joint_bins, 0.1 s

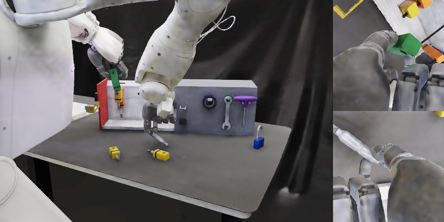R joints 112 -56 -59 112 -79 -9 -26, 367 -206 43, -13 13 -98, -99 4 14, 10, tips -39 -91 192, -37 -105 191, -23 -77 97, -3 -80 91, 15 -86 82. L joints 111 -21 -27 113 -106 31 -24, 400 -43 202, 46 27 -85, 54 -84 3, 23, tips -41 83 196, -41 114 196, -20 77 100, 0 78 93, 19 82 85. Camera -416 -695 397, 84 46 -29, 48 -87 0

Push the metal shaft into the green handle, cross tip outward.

125 121 135 128 148 127 128 0 128 128 128 128 128 128 128 128 128 128 128 128 128 128 128 128 128 128 128 128 128 128 0 128 128 128 128 128 128 128 128 128 128 128 128 128 128 128
